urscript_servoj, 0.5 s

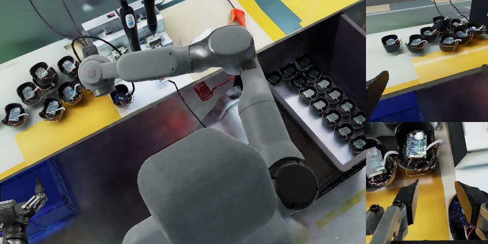R joints -145 -73 107 80 153 -12 70, 653 -4 98, 49 -7 -87, -13 -99 0, 46. L joints 99 -62 -70 -133 -38 32 27, 418 329 157, 92 -27 -30, -28 -96 0, 100. Camera -74 93 1089, 40 -24 -88, -51 -86 0
servoj([-2.5232, -1.2803, 1.8736, 1.3914, 2.6691, -0.2027, 1.2274]) # right
rq_move(139) # right
servoj([1.7277, -1.0878, -1.2256, -2.3238, -0.6672, 0.5607, 0.4648]) # left
rq_move(0) # left

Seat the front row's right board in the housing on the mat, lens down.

servoj([-2.5820, -1.3747, 1.8994, 1.2108, 2.5867, -0.2407, 1.1982]) # right
